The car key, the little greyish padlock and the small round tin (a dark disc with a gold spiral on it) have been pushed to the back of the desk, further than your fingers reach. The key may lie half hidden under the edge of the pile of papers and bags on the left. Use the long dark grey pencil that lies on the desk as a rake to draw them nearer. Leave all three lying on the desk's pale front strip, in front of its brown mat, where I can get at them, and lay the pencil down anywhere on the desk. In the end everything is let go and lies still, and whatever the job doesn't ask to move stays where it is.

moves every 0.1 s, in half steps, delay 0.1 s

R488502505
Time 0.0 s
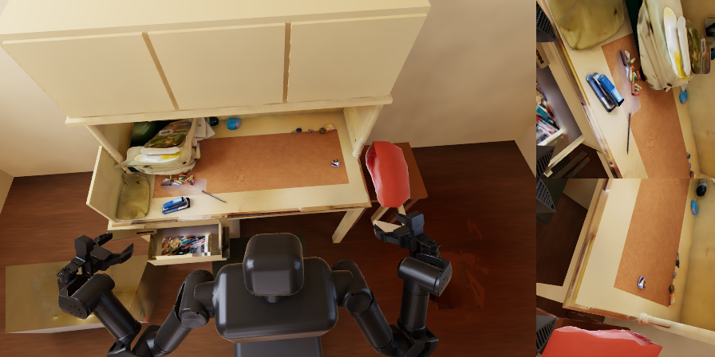C563 R606778350466561572591502541095e601779242 L359775331534558574591499459095e395781240

R477506510500498500500
R446512524502492500495
R423518536502490500495
R394522546502486502491
R380526553502484502493
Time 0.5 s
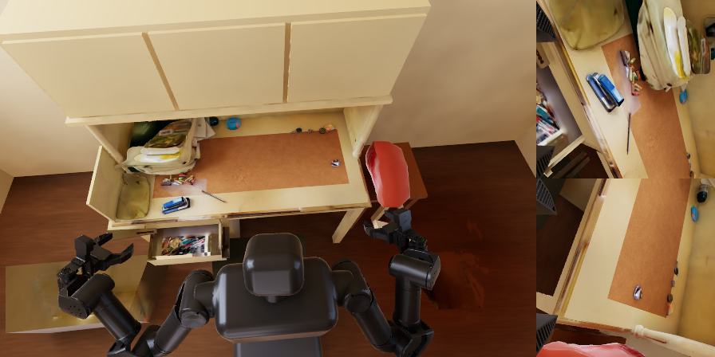C563 R592782357463560571589502545090e601782247 L359775331534558574591499459095e395781240

R372526552502482502490e513520561
R370526550502482500492e513518565
R374528545502482500489
R368526542502482502492
R367526538500482502490
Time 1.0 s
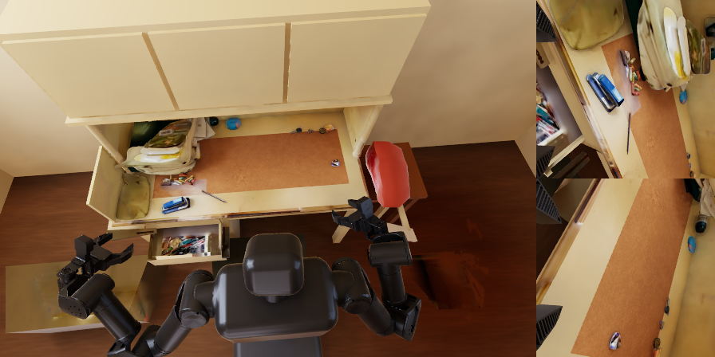C563 R561790370454559566583502556076e601788263 L359775331534558574591499459095e395781240

R365524536502482502493
R367526532502482500490e482518577
R365530528500482502492e480516575
R368528526502482502489
R364528522502484502492
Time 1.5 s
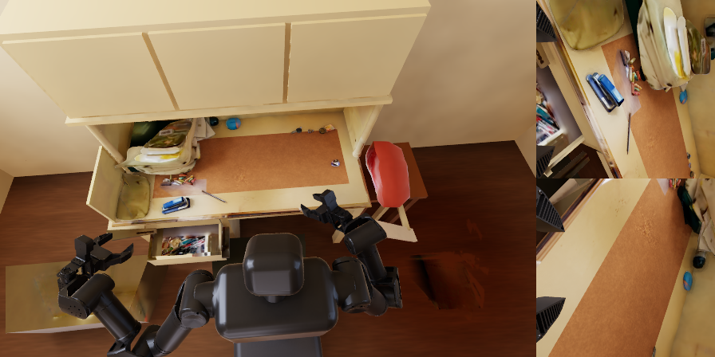C563 R529797378445558560574501567063e594794283 L359775331534558574591499459095e395781240

R364528516500484500490
R363526514500482500493
R365528514502482502490e459504565
R365528514502484502492e457500563
R367532512500484500489
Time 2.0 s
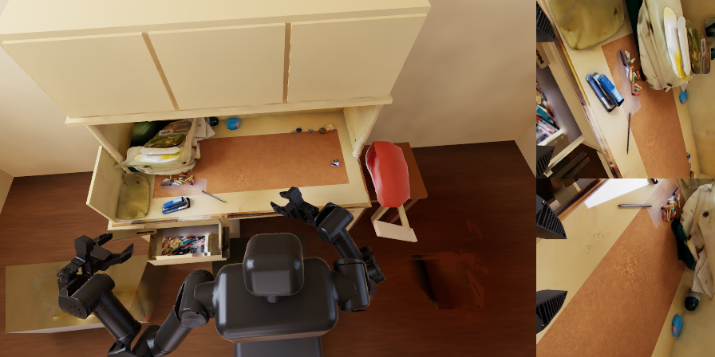C563 R495804383437557553565500576049e582797299 L359775331534558574591499459095e395781240

R365528512500484500492
R369528514500484500490
R367528514502484500493
R368530516502486500490
R369530512500484500492
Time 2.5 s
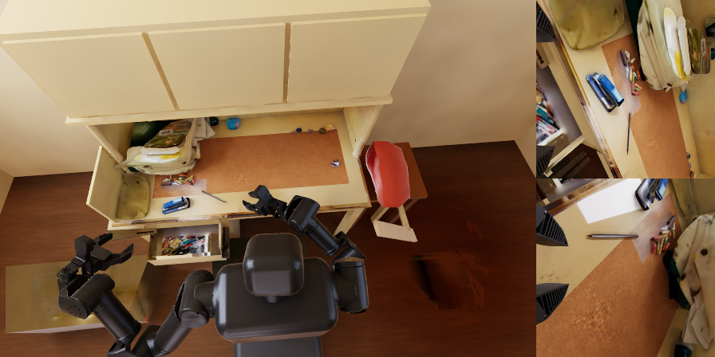C563 R461811387430555545554500584036e567796313 L359775331534558574591499459095e395781240

R387526511500486498491e442474554
R403524513502490498494e450472548
R435518511502492498495
R460512503
R484504505
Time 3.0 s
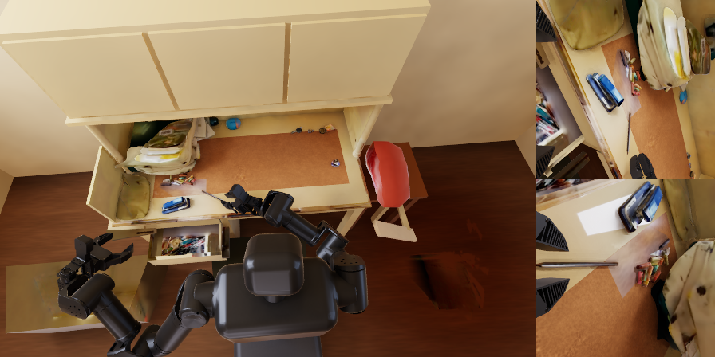C563 R440816389427556539547500588027e555791322 L359775331534558574591499459095e395781240

R492500501
hold
hold
hold
R496508502
R494518504
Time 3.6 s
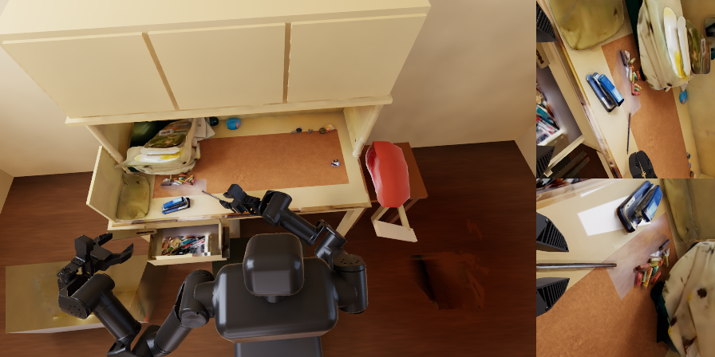C563 R439817389427555539547499588027e554791323 L359775331534558574591499459095e395781240

R494530504500498500495
R492536505500498500495e509492513
R498532504498500500495e513488515
R504524506
R502514502
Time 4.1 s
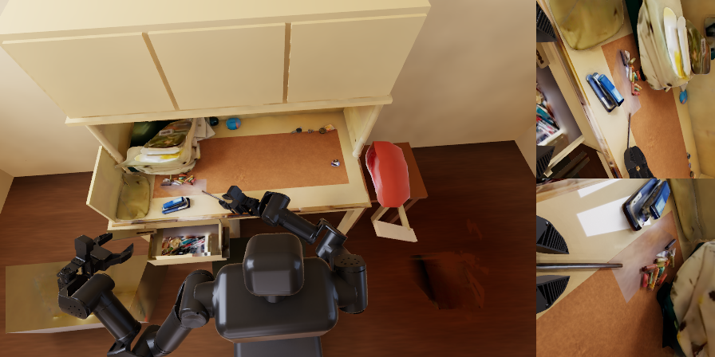C563 R437823390426555539546500589021e554790324 L359775331534558574591499459095e395781240

R502512500
R502506500
R502506498e509494509
R502504498e509494509
R504502502
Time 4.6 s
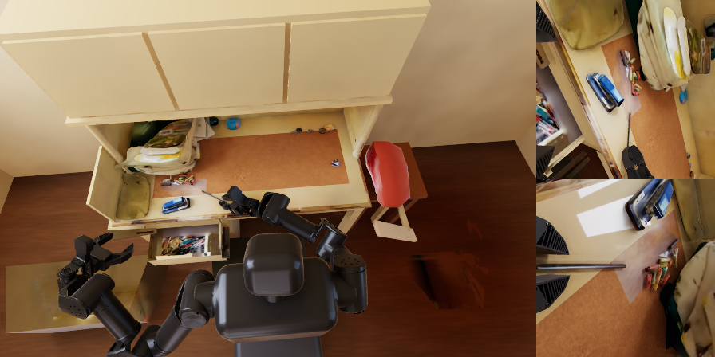C563 R437824390426555539546500589021e555789325 L359775331534558574591499459095e395781240

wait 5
R500502500
R500504500
R500504500
R500504500e506494506
R500504500e506494506
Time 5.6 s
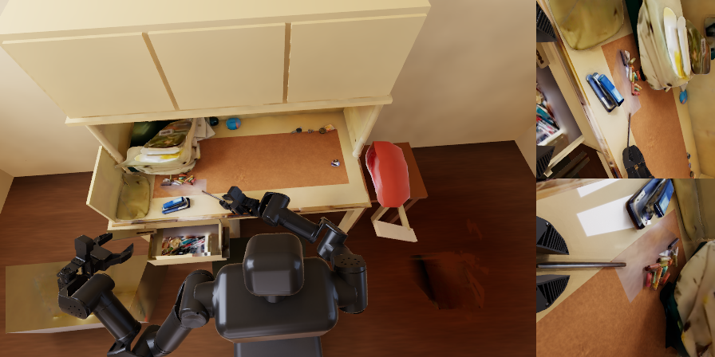C563 R437824390426555539546500589021e556789325 L359775331534558574591499459095e395781240

R502504500
R502504498
R502504498
R502504498
R502504498
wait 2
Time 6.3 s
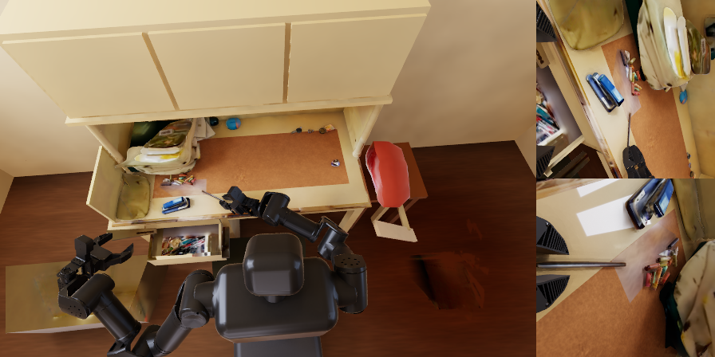C563 R437824391426555539546500589021e556788326 L359775331534558574591499459095e395781240

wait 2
R500504500
R500506500
R500506500
R500506500
R500506500
R502506498e504494506
R502506498e504494506
R502506500
R502506500
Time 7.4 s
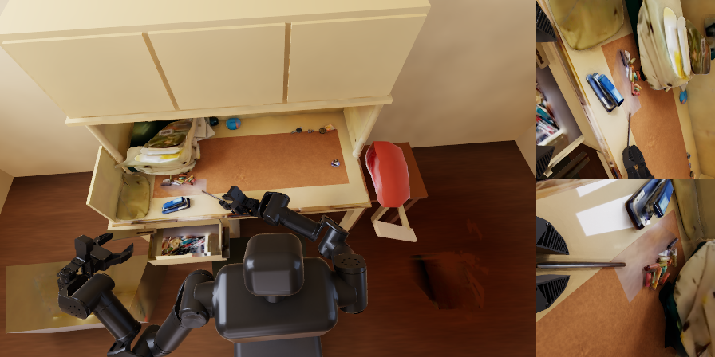C563 R437824391426554539546500589021e557788327 L359775331534558574591499459095e395781240

R502506500
R502506500
R502506500
R502506500
R502506500
R502506500
R502504500500500498491
R502500500500500498491
R502500500500500498482
R504502502500500500485
R504502504500502500492
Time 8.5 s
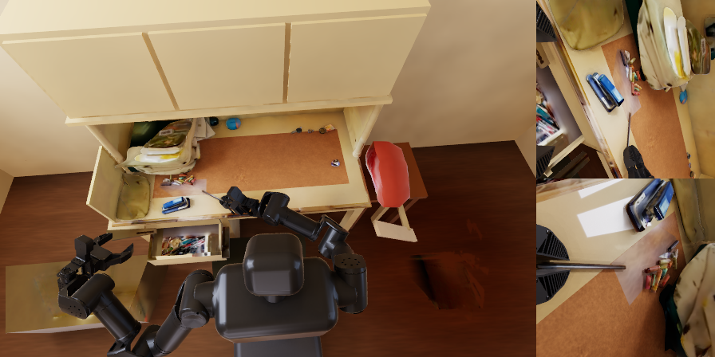C563 R437824390425555538545500589006e557787327 L359775331534558574591499459095e395781240

R504502504
R502502504
Re504494506
R504490506e507490513
R507480511
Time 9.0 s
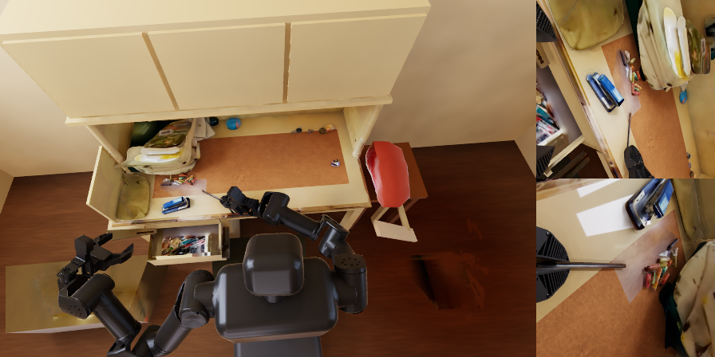C563 R437824390426555538546500589006e558787328 L359775331534558574591499459095e395781240

R526464530502504500496
R539450547502508502496
R563454567504518504495
R580466576504524504495
R594482577502526504495
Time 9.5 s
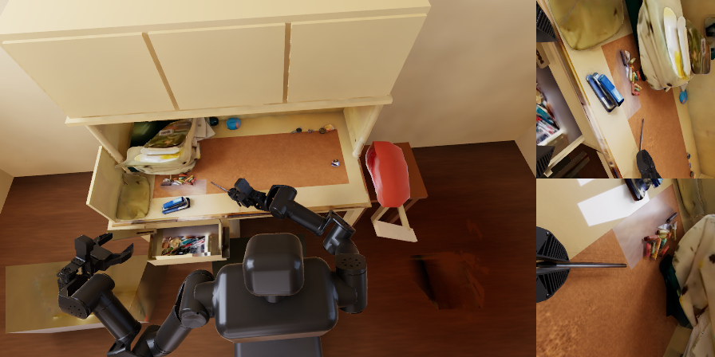C563 R452820403432557547556499583006e564785330 L359775331534558574591499459095e395781240

R594480577502526504495
R594480577502526504495
R594480579502528504496
R596482582502528504496
R596482580502528504496
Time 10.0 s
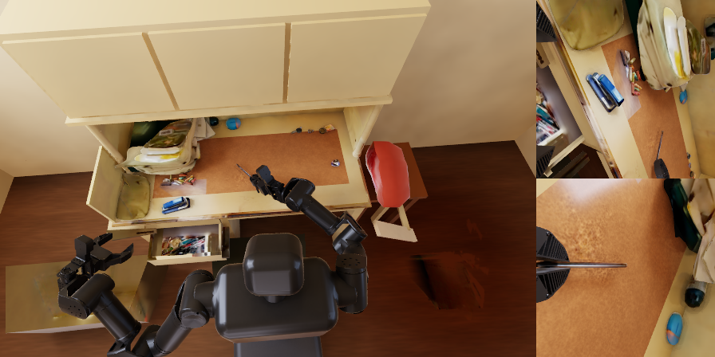C563 R478820422446557561574499567006e572784328 L359775331534558574591499459095e395781240

R598482582502528504496
R596482582502528504496
R598482582504528504496
R596478584504528504496
R598478584504528502496
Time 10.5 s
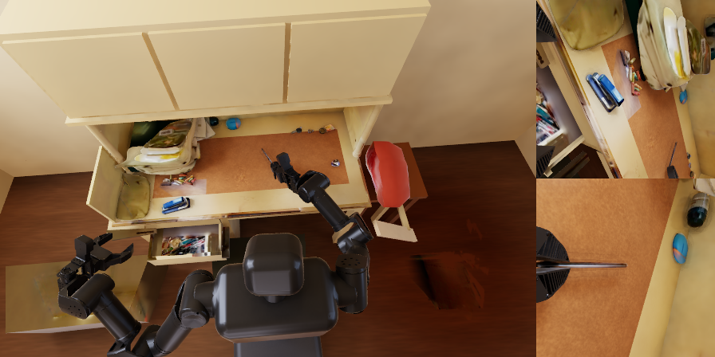C563 R505821441462558572588499547006e576782329 L359775331534558574591499459095e395781240

R598476586504528502496
R598478588504526504496
R596478588504526504496e480480527
R591482589504524502496e473472532
R583486589504522504495
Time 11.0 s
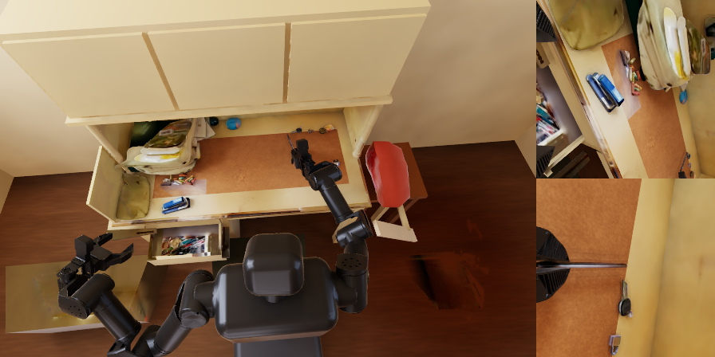C563 R531821461480558579597499525006e574776335 L359775331534558574591499459095e395781240

R574488582504518502496
R559488573504512502496
R534486553504508502496
R519486536504506502496
R500484520
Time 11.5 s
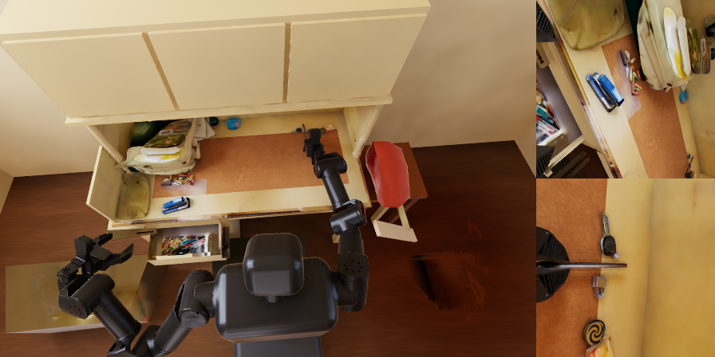C563 R547822475489558581599499514006e567767343 L359775331534558574591499459095e395781240

R493482512
R489480511
R489480511
R487480509
R487480509
